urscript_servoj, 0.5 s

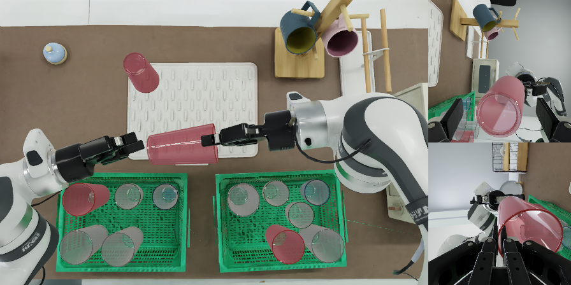R joints 8 6 7 -113 85 103 -26, 516 -13 327, -11 98 -18, 0 -18 -98, 7. L joints -10 -10 -3 -140 -105 114 40, 522 131 279, 34 -94 -9, 5 -8 100, 87. Camera 453 -16 879, 11 -2 -99, -1 -100 2
servoj([0.1414, 0.0966, 0.1190, -1.9768, 1.4788, 1.7914, -0.4530]) # right
rq_move(235) # right
servoj([-0.1746, -0.1773, -0.0484, -2.4410, -1.8412, 1.9909, 0.6978]) # left
rq_move(1) # left

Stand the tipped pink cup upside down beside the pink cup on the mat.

servoj([0.1285, 0.1358, 0.1190, -1.9562, 1.5804, 1.7604, -0.5163]) # right
rq_move(255) # right
servoj([-0.1774, -0.1815, -0.0430, -2.4431, -1.9196, 1.9411, 0.7483]) # left
